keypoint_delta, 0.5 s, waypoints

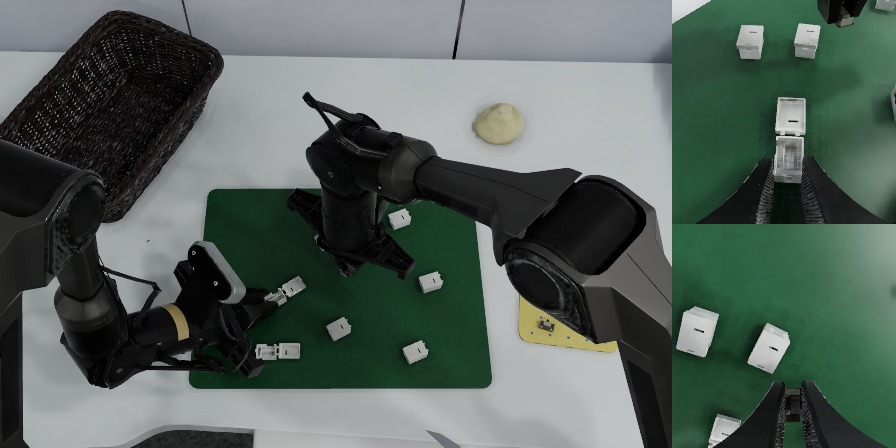R 11 812 419, 2 100 -2, 80 -3 -60, 10. L -96 848 381, 66 57 48, 59 0 -81, 15. Camera 866, -1 86 50, 100 1 0

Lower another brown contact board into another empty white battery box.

R439496485506499509486500504 L500500500497500503503500496
